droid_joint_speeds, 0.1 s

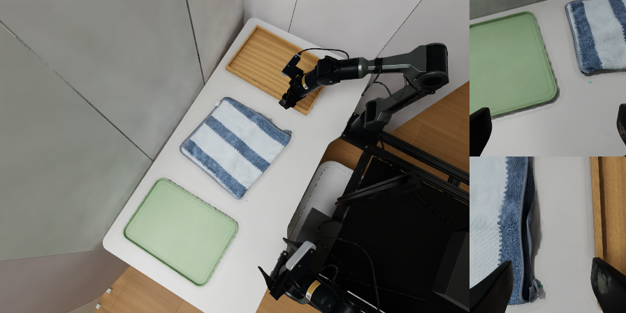R joints 19 80 -49 -8 42 30, 300 -228 173, 37 6 -93, -9 -99 -10, 60. L joints -2 2 -29 -8 70 14, 96 279 257, 77 -15 -62, -25 -97 -7, 100. Camera 221 282 1088, 14 -23 -96, -87 -50 0

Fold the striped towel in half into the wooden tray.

[0.03, 0.53, -0.18, 0.01, -0.13, 0.20, 0.45, 0.00, 0.00, 0.00, 0.00, 0.00, 0.00, 0.00]
